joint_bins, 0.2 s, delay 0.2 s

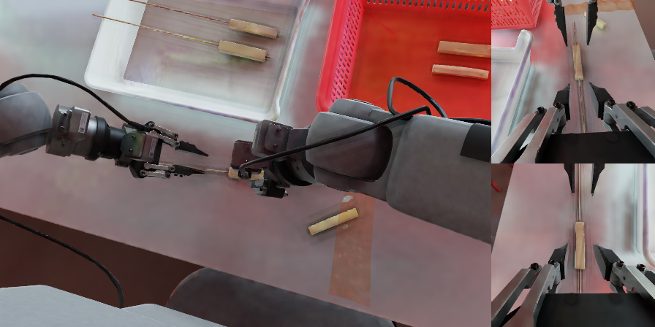R joints 6 48 -81 111 44 -30 -17, 279 42 54, -5 52 -85, 100 9 0, 39. L joints 31 -16 48 -108 -29 -2 33, 273 139 53, 7 -70 -71, -100 -9 0, 25. Camera 184 -164 845, 13 27 -95, 24 -94 -24

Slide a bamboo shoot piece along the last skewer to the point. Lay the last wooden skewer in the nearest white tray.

128 128 127 127 128 128 128 102 128 128 128 129 128 128 128 66
